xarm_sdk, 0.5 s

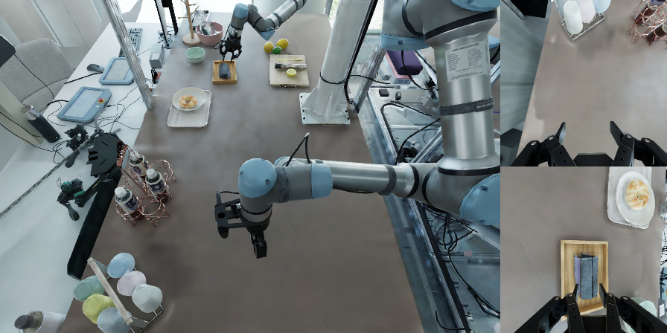R 560 -332 95, 31 3 -95, 95 8 32, 46. L 374 866 276, 0 6 -100, 23 -97 -6, 88. Camera 381 1129 1006, 1 -58 -81, -100 -3 0
right.set_servo_cartesian([559.7, -332.4, 95.2, 161.6, -0.1, 94.8])
right.set_gripper_position(446)
left.set_servo_cartesian([374.4, 865.5, 276.2, -176.6, -1.0, 13.5])
left.set_gripper_position(850)

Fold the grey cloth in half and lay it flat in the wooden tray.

right.set_servo_cartesian([548.8, -335.1, 142.0, 161.6, -0.1, 94.8])
right.set_gripper_position(681)
